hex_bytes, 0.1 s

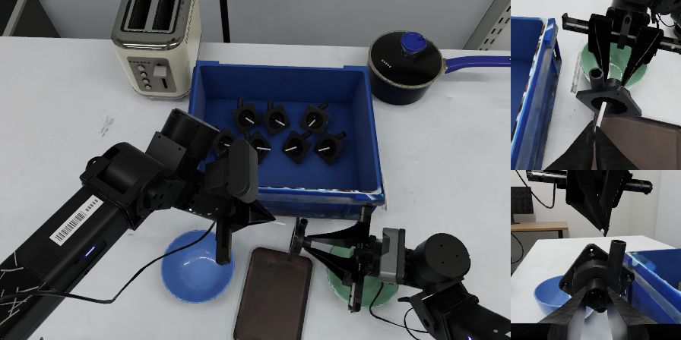R 90 627 179, -97 -4 23, 23 1 97, 17. L 13 576 204, 74 67 -5, -1 -7 -100, 2. Camera 776, 0 90 44, 100 0 0

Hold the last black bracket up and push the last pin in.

7FE7FC81B7EF81B804FFF800800800800800800FFF
